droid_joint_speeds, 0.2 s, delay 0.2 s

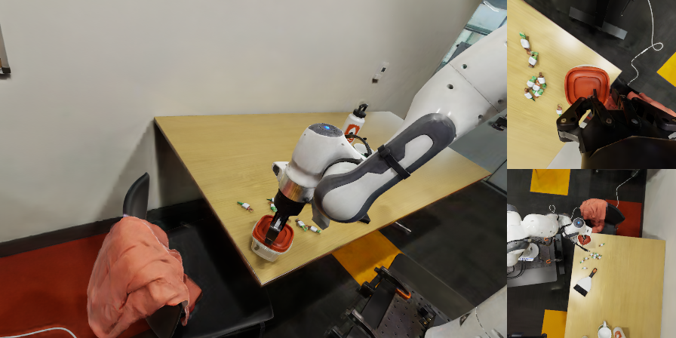R joints 4 22 6 -138 -8 160 -3, 482 96 103, 0 1 -100, -32 95 0, 40. Camera 294 626 662, 43 -71 -56, -70 -65 29

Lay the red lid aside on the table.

[0.01, 0.05, -0.01, 0.03, -0.01, -0.01, 0.00, 0.54]
